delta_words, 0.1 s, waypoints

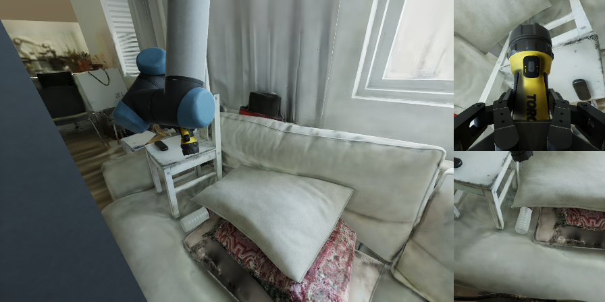R -171 221 649, -1 79 62, -99 9 -13, 44. Camera 661, -3 45 89, 100 8 0

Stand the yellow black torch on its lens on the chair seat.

R left 40 away 120 tipaway 17 cw 7 tipleft 7 close 40
